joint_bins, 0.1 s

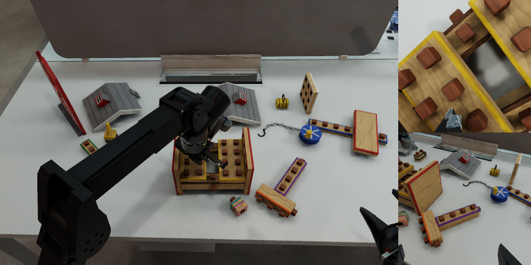R joints -40 39 35 -35 -61 -36, 239 -301 214, 84 44 -31, 46 -89 -1, 75. L joints -36 131 123 -68 -13 4, 427 40 106, 31 3 -95, -59 -78 -22, 0. Camera -1 -1 701, 64 4 -77, 2 -100 -3

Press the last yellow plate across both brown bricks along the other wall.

128 128 128 128 128 128 218 128 128 128 128 128 128 0
